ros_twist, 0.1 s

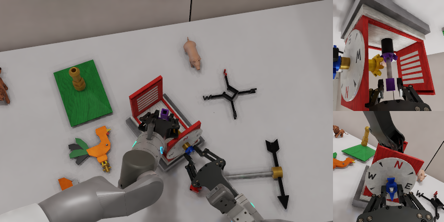R 478 -68 93, 88 47 -2, 44 -81 40, 21. L 563 -14 130, 68 -29 -68, 39 92 0, 27. Camera 183 39 1065, 39 -6 -92, -15 -99 0

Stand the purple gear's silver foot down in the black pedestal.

right_twist: {linear: {x: 0.000, y: 0.000, z: 0.000}, angular: {x: 0.00, y: 0.00, z: 0.00}}
right_gripper: {position: 0.004}
left_twist: {linear: {x: 0.000, y: 0.000, z: 0.000}, angular: {x: 0.00, y: 0.00, z: 0.00}}
left_gripper: {position: 0.027}
